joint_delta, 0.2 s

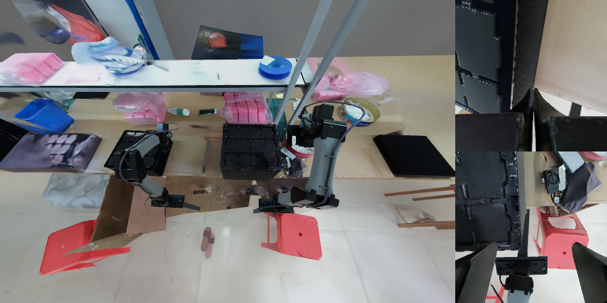R joints -12 85 109 -87 -4 -9, 271 -399 1159, 46 -2 -89, -3 -100 1, 87. L joints 3 101 69 -39 -24 6, 344 440 926, 27 42 -87, 9 -91 -41, 0. Camera -83 -80 1740, 46 5 -88, 5 -100 -4

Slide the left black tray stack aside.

L516590456632481520500
